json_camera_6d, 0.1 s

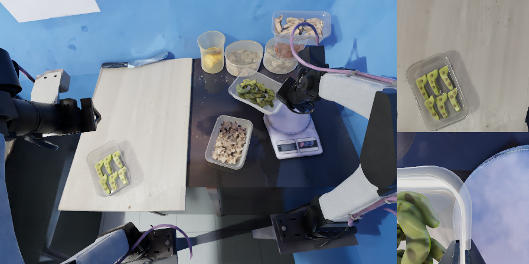R 294 -110 714, -1 2 100, 79 61 -1, 3. L -280 -28 481, 4 -3 100, 99 -14 -4, 90. Camera 703, -11 -44 -89
{"right": {"position": [0.294, -0.110, 0.714], "rotation": [0.611, -0.791, 0.025, 0.791, 0.611, -0.006], "gripper": 0.003}, "left": {"position": [-0.280, -0.028, 0.481], "rotation": [-0.142, -0.990, -0.024, 0.989, -0.141, -0.039], "gripper": 0.090}}

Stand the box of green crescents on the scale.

{"right": {"position": [0.325, -0.086, 0.693], "rotation": [0.665, -0.747, 0.002, 0.746, 0.664, -0.036], "gripper": 0.000}, "left": {"position": [-0.280, -0.028, 0.481], "rotation": [-0.142, -0.990, -0.024, 0.989, -0.141, -0.039], "gripper": 0.090}}
